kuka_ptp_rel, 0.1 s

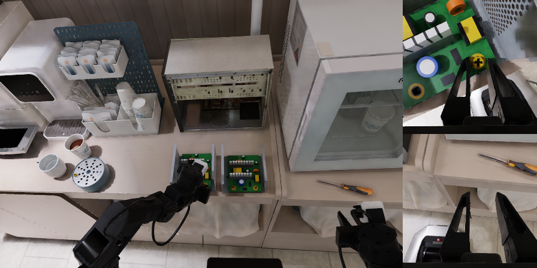R joints 37 58 -37 19 -28 20, 211 -273 158, 82 4 -58, 5 -100 1, 28. L joints -34 109 -51 -10 4 -6, 352 106 31, 57 -30 -77, -46 -89 1, 17. Camera 0 6 845, 56 12 -82, 4 -99 -12

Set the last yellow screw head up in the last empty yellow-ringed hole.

R: GRIP(28.7)
L: PTP_REL {A1 -0.03, A2 -0.45, A3 -0.33, A4 0.83, A5 0.05, A6 -0.03}
L: GRIP(16.2)
